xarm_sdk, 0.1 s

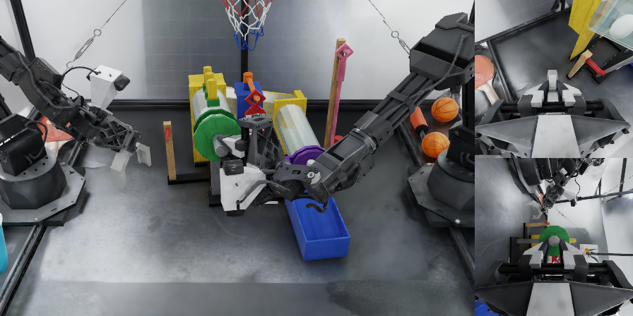R -110 44 229, 71 69 -16, 20 3 98, 22. L 63 259 123, 63 -32 -71, -47 -88 -2, 16. Camera -830 7 729, 81 1 -59, 1 -100 0
right.set_servo_cartesian([-109.9, 43.5, 228.8, 99.5, -6.9, 133.2])
right.set_gripper_position(238)
left.set_servo_cartesian([62.9, 259.4, 123.2, -178.0, -44.6, -29.5])
left.set_gripper_position(173)

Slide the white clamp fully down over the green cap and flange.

right.set_servo_cartesian([-109.9, 43.5, 228.7, 99.5, -6.8, 133.2])
right.set_gripper_position(163)
left.set_servo_cartesian([51.3, 255.2, 159.4, -178.3, -42.1, -30.4])
left.set_gripper_position(0)
